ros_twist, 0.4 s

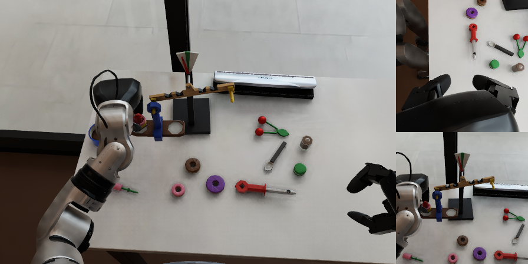R 199 -272 125, 15 56 -82, 99 -15 9, 33, tips -14 58 126, -15 100 124, -48 37 56. L 379 130 113, 0 -25 -97, 100 -4 1, 24, tips 22 69 121, 25 101 126, 51 42 48. Camera 0 -6 709, 50 1 -86, 1 -100 -1

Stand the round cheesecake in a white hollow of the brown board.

right_twist: {linear: {x: 0.000, y: 0.000, z: 0.000}, angular: {x: 0.00, y: 0.00, z: 0.00}}
right_gripper: {position: 0.030}
right_thumb: {thumb_x: 0.000, thumb_y: 0.000, thumb_z: 0.000}
right_index: {index_x: 0.000, index_y: 0.000, index_z: 0.000}
right_middle: {middle_x: 0.000, middle_y: 0.000, middle_z: 0.000}
left_twist: {linear: {x: -0.001, y: 0.001, z: -0.009}, angular: {x: 0.00, y: 0.00, z: 0.00}}
left_gripper: {position: 0.000}
left_thumb: {thumb_x: 0.000, thumb_y: 0.000, thumb_z: 0.000}
left_index: {index_x: 0.000, index_y: 0.000, index_z: 0.000}
left_middle: {middle_x: 0.000, middle_y: 0.000, middle_z: 0.000}
